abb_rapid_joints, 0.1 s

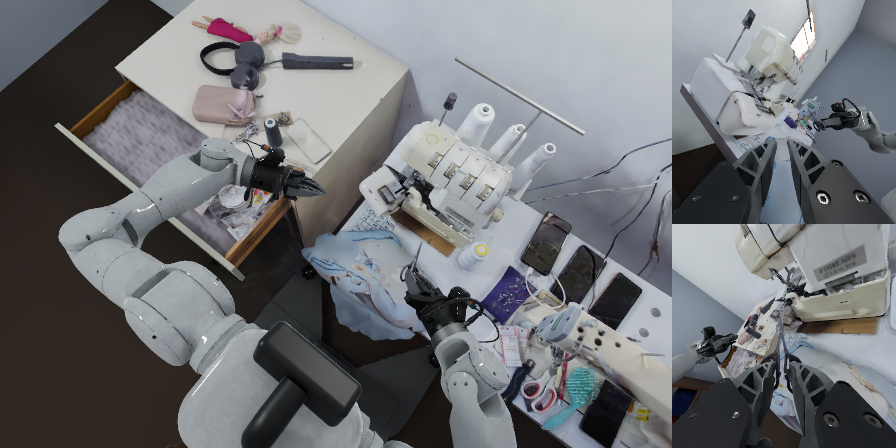R joints -105 -33 77 -137 96 31 -16, 326 -46 156, 47 74 -48, 37 -66 -65, 17. L joints 109 -26 -87 -88 -74 14 -65, 359 242 144, 40 -91 -10, -69 -37 62, 12. Camera 94 -16 1044, 24 19 -95, 62 -78 0
T_ROB_R: MoveAbsJ [-104.7,-32.8,76.9,-136.5,96.5,30.7,-15.8], vmax, fine, tool0;
T_ROB_R: g_MoveTo 16.8;
T_ROB_L: MoveAbsJ [108.6,-25.9,-86.8,-88.3,-74.0,14.2,-65.1], vmax, fine, tool0;
T_ROB_L: g_MoveTo 12.3;

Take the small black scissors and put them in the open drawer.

T_ROB_R: MoveAbsJ [-101.6,-36.8,73.8,-135.6,96.4,30.6,-13.1], vmax, fine, tool0;
T_ROB_R: g_MoveTo 0.0;
T_ROB_L: MoveAbsJ [112.8,-29.5,-89.0,-92.5,-80.3,15.8,-63.0], vmax, fine, tool0;
T_ROB_L: g_MoveTo 10.8;
